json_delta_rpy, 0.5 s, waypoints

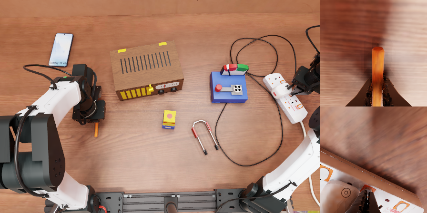R 363 -474 47, -6 5 -100, -59 -80 0, 0. L 290 254 15, -7 0 -100, 0 -100 0, 10. Camera 65 30 792, 32 -1 -95, -3 -100 0

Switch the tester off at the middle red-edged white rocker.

{"right": {"position": {"x": -5.3, "y": 3.9, "z": -8.9}, "rotation": {"roll": 0.5, "pitch": 1.2, "yaw": -0.3}}, "left": {"position": {"x": 0.0, "y": -0.1, "z": 0.0}, "grip": 0.04}}
